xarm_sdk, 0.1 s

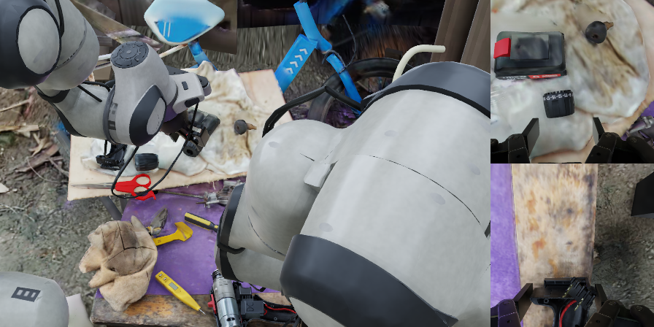R 247 -123 23, 2 1 -100, -99 -12 -2, 72. L 626 145 106, 40 -18 -90, -40 -92 1, 65. Camera -317 -59 913, 74 6 -68, 7 -100 0
right.set_servo_cartesian([246.8, -123.0, 23.4, -178.9, 0.4, -83.3])
right.set_gripper_position(702)
left.set_servo_cartesian([625.8, 144.7, 105.6, 179.4, -25.8, -23.3])
left.set_gripper_position(629)

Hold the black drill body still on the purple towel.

right.set_servo_cartesian([247.1, -123.0, 23.5, -178.9, 0.4, -83.2])
right.set_gripper_position(306)
left.set_servo_cartesian([644.6, 143.4, 98.2, 180.1, -27.5, -15.9])
left.set_gripper_position(632)
